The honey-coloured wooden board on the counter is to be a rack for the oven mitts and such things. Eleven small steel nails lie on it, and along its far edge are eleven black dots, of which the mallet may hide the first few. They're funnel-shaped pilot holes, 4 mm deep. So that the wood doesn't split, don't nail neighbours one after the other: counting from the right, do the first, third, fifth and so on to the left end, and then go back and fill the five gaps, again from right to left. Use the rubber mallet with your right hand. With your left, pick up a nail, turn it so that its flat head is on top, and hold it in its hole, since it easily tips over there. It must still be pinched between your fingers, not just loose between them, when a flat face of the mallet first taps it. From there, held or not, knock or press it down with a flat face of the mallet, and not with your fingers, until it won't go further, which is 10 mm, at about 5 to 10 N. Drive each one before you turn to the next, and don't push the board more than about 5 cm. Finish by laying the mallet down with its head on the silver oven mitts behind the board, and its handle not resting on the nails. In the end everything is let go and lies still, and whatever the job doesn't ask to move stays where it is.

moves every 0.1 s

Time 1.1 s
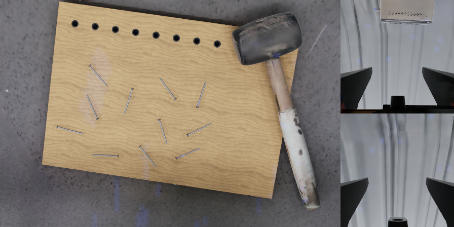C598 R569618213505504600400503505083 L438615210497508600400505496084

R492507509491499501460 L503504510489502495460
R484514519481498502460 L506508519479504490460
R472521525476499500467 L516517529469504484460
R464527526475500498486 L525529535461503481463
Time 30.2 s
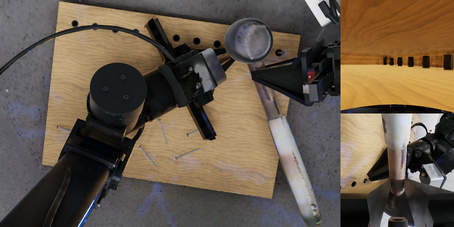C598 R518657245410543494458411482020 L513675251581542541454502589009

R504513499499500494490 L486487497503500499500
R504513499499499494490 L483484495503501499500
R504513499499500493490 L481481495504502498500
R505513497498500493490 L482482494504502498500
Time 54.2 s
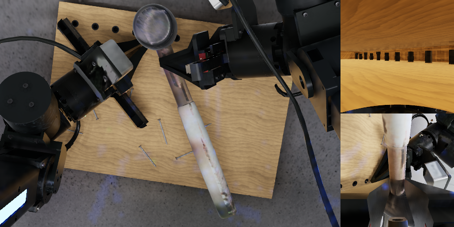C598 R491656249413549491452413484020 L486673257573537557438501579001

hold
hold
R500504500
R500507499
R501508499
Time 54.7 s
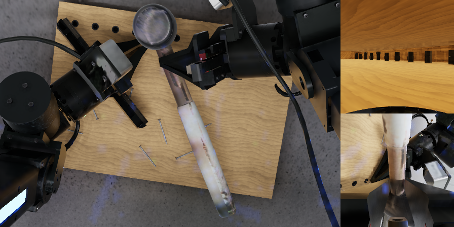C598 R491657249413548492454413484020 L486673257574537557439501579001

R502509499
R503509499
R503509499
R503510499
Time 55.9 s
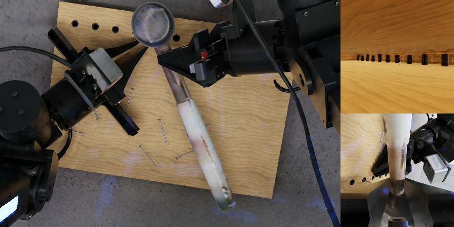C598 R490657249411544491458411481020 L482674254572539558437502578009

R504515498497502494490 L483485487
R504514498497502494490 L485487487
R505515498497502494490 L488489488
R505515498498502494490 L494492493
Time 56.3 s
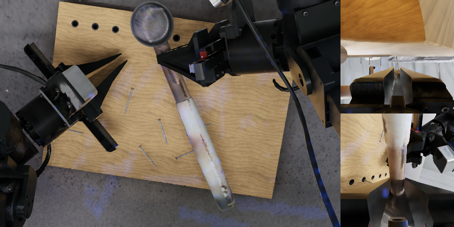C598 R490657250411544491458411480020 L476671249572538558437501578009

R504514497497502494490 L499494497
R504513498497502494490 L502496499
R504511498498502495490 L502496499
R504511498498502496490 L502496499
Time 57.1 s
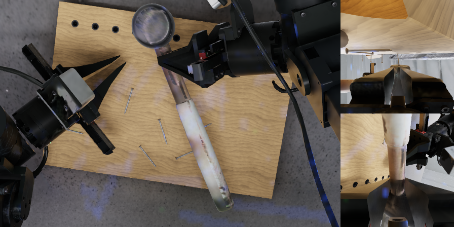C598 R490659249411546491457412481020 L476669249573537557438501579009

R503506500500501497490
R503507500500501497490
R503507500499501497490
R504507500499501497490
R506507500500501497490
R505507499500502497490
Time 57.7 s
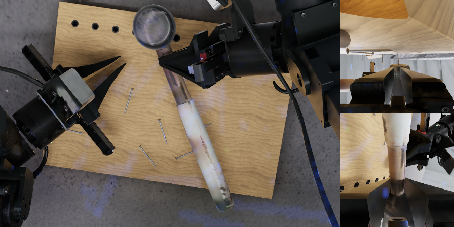C598 R491659249412546491456412481020 L476669249573537557438501579009

R503506498500502497490
R500504500
R499504501
R499504503
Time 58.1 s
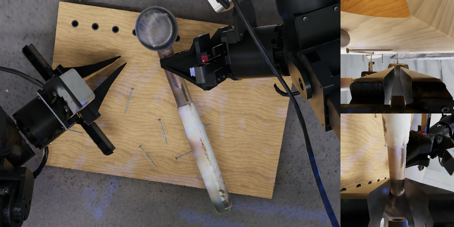C598 R491660248412546491456412482020 L476669249573537557438501579009

R500504505
R501504506
R502504506
R503504505
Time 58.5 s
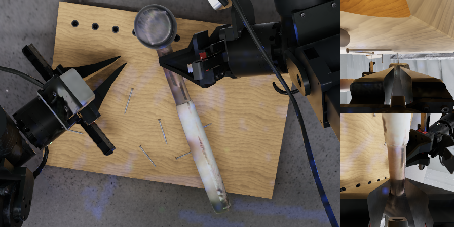C598 R490659249412547491455412484020 L476669249573537557438501579009

R504504504
R504504502
R504504501
R503505501
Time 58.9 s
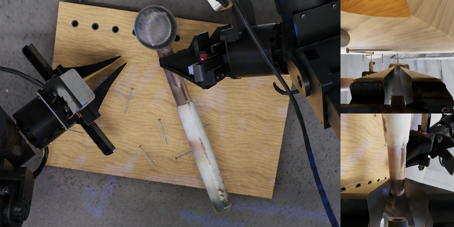C598 R491660248412546491456412482020 L476669249573537557438501579009

R502505501
R502504502
R502504502
R502504502
R502504502
R502504502
R502504502
R502504502
R502504502
R502493502 L497497498504502510500
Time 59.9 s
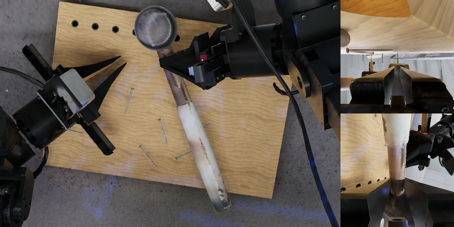C598 R491660248412546491456412482020 L476669249573537557438501579009

R502482502 L493493495508503521500
R501478502 L489495491512508535500
R499474502 L487501486513512544500
R507474501503498506490 L486506483512517548500
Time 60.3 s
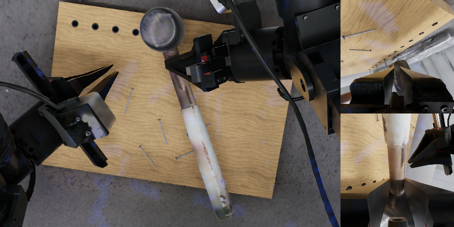C598 R493659248416554492447416487020 L473664246559557557456464582009

R515474500504497508490 L486509482510521549500
R510475501505497509490 L485509482507525548500
R497473504506496511490 L485509482505528547500
R491474504506496511490 L486510482502530545500
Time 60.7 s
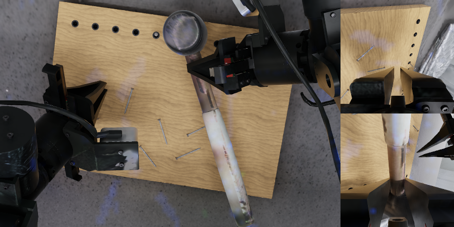C598 R499659247418556491445417490020 L469665241535580548512445583009

R490474505506496511490 L486510483501532543500
R490474505506496511490 L486510484498535542500
R489474505506496511490 L487510485497536541500
R490477503505497511490 L488512486494536538500
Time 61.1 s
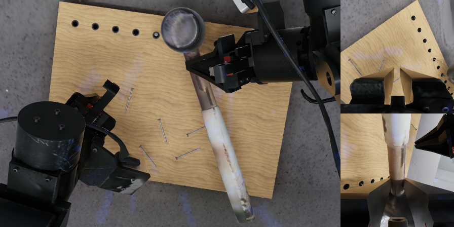C598 R499657248417555492447416486020 L467667237509592538568467565009

R492480501503497510490 L488514486492535536500
R494486499501498507490 L489513489493528528500
R496493498500499504490 L491512492494521521500
R498496499 L493508495496511512500
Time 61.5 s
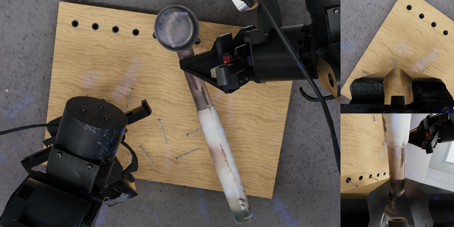C598 R497653248413549492452414483020 L465670234492594532591494540009

R499498499 L496504496497505506500
L496503497498502504500
L496503497498501503500
L496502496498501502500
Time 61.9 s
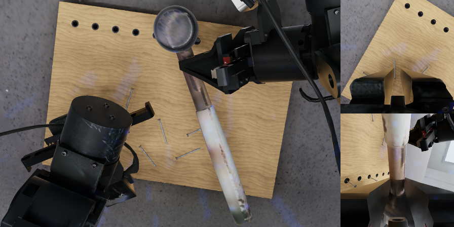C598 R497653248413549492453413484020 L465671234491595531593497537009

L496502497498501502500
L497502498
L498501499
hold
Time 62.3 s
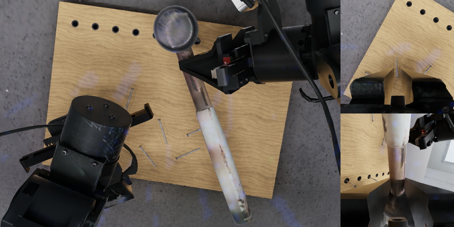C598 R497653248413548492453413484020 L465671234490595530593499537009

hold
hold
L500503500
L500506500
L500508500
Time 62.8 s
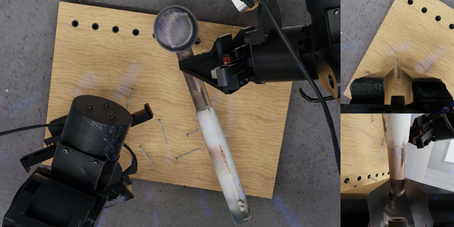C598 R497653248413548492453413484020 L464673233489595529593499537009

L500507501
L500506501
L501505501
L501503501500500500491
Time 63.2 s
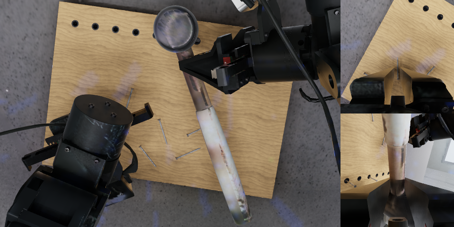C598 R497653248413548492453413484020 L464674233488595530593500537005

L500503500500500500491
L502503500
L502503499
L502503499
L502503499
L502503500
L502503500
L502503499
L502503499
L502503499
L502503499
L502503500
L502499499
L502494499
L503492501502491491500
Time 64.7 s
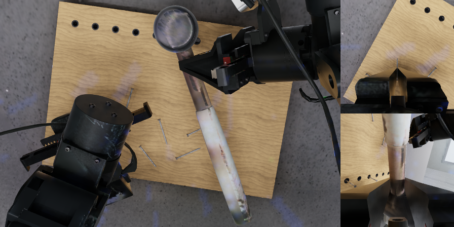C598 R497653248413548492453413484020 L464673233488595530592500538001

L503490503504483483500
L505490508505473473500
L508489513506466466500
L511489518505463462500
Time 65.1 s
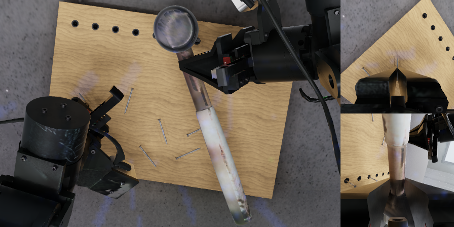C598 R497653248413548492453413484020 L463671236507594535569471566001

L512489520504464460500
L512489523502465458500
L513489524500467457500
L514490525497469455500
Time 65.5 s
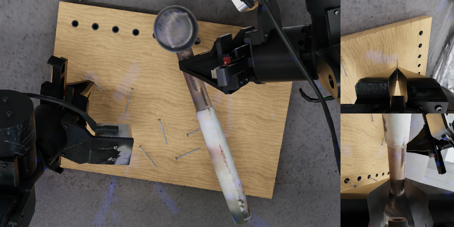C598 R497653248413548492453413484020 L465669243533582546513448584001

L514491525495471454500
L514490526493474453500
L514490527492477452500
R491498502499499501490 L514491526489482452500
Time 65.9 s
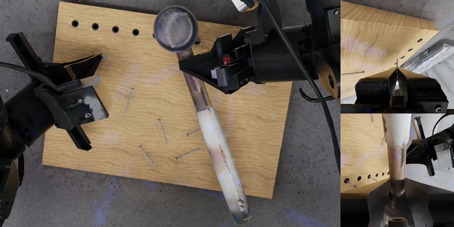C598 R497652248413548492453413484020 L468669252557561555457465584001

R483496503498497501490 L513491525488485453500
R479499502497497502490 L512493519490491463500
R481505499496497501490 L511495513492495472500
R490507499497499500490 L508495506496498484500
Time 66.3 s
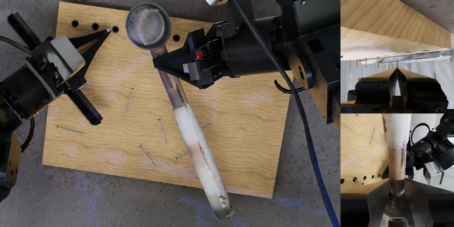C598 R489651248412546487456412483020 L472670258571541557438498579001

R497505500 L504495502499500492500
R501503501 L502494501501501497500
R502503501 L502496500
R501503501 L502497499
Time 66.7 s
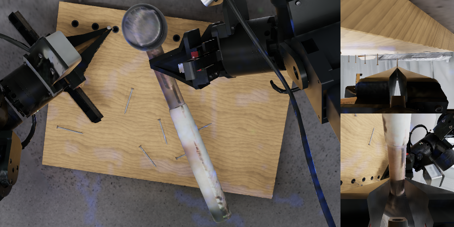C598 R488651248412546487456412483020 L472670259573538557438501578001

R501503501 L502497499
R501503500 L501497500
R501502501 L501498500
hold
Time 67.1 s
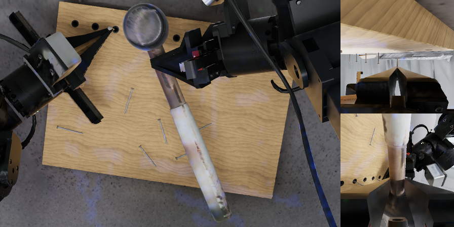C598 R489652248412546487456412484020 L472669259573537557438501579001

hold
hold
hold
R495500500 L500502500
R490501501 L500505500499500499500
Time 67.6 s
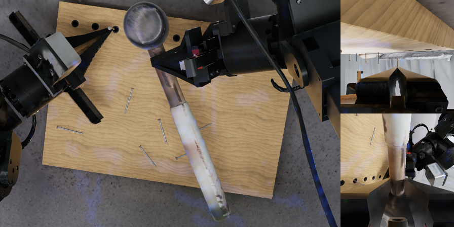C598 R488652249412546487456412485020 L472669259574537557439501579001

R484501503 L500508500
R480501504 L499509500
R486501503 L499506500
R489504504 L499504500
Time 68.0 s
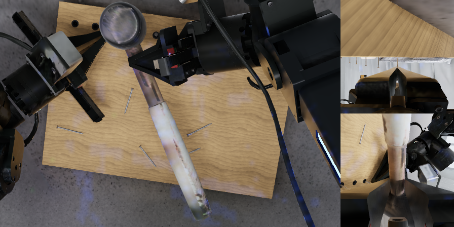C598 R482652249412545485457411484020 L473671259574537556439502579001

R490505505 L499504500
R490506506 L499505500
R492504504 L499504500
R493505503 L499503500
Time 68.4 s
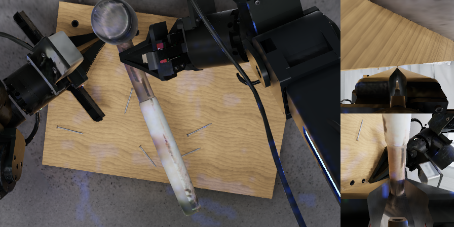C598 R479653250412545486457411485020 L473672259574537556439502579001

R494506503 L499503500
R495507504 L499504499
R497508504 L499504499
R499508504 L499503500
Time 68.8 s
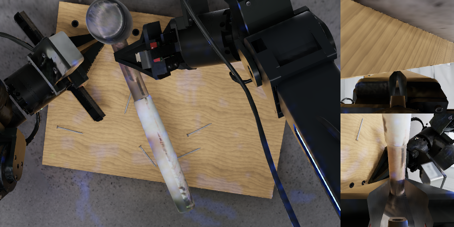C598 R477655250412545486457411485020 L473673259574537556439502579001

R499505503 L499502500
R499503503 L499502500
R499501503 L499502500
R500501503 L499502500
R500502503 L499502500
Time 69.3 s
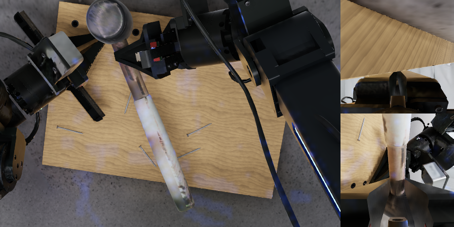C598 R477656250412546486456411485020 L473673259574537556439502579001

R500502503 L499502500
R500501502 L499502500
hold
hold
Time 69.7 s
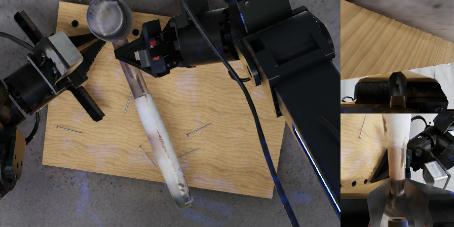C598 R477656251412546487456412485020 L473673259574536556439502579001

hold
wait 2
R500503499
R501507498
R502508498
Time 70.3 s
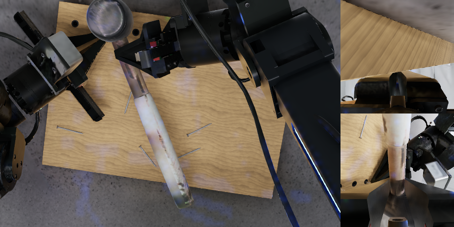C598 R477657251412546487456412484020 L472673259574536556439502579001

R503508498
R503508498
R503508498
R502509498
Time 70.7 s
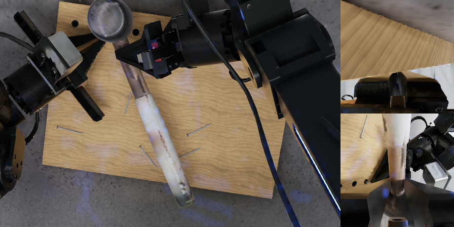C598 R477657251412545488457411483020 L472673259574537556439502579001

R502509498
R503510499499501497490 L500500499500500500514
R502510499499501497490 L500500499500500500509
R502511499498501497490 L499499498501500500505
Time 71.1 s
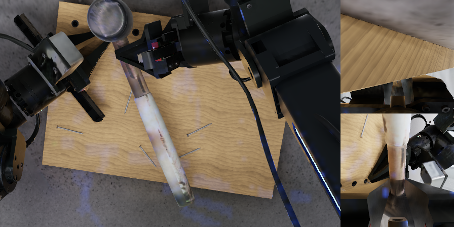C598 R477657251411545488458411482020 L472675258573539556438504578010

R503512499498501497490 L498495499
R503513499498501497490 L492492496
R503514498498501496490 L488489493
R504514498498502496490 L485485490503502499500
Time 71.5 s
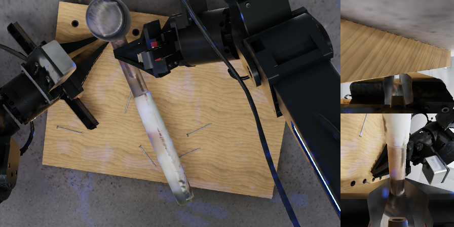C598 R477657251411543487459411481020 L469674255573539557437504578009

R504514499497502496490 L483484488503502499500
R504514499497502495490 L485486488503502499500
R504514498497502495490 L487487489503502499500
R505515498497502495490 L494490494503503499500
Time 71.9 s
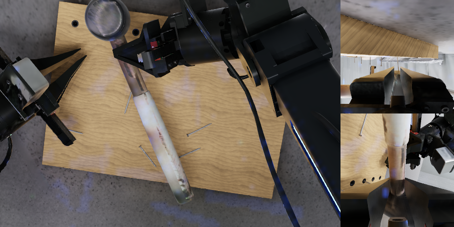C598 R477657251411543487460410481020 L462671251572539557437504577009

R505514498497502495490 L499492499503503500500
R504513498497502495490 L502493500502502500500
R504512499497502495490 L502493500
R504510499498502496490 L502493501503502499500
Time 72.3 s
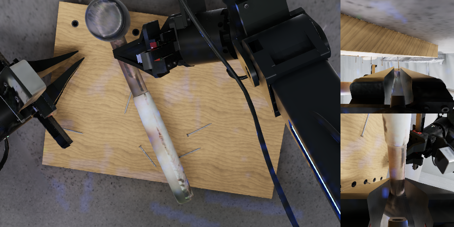C598 R477658251411543487459411481020 L462671250573539556438504578009

R503508499498502496490 L501493502503502499500
R503508499498502496490 L501494501
R501503500 L500496500
R501503501
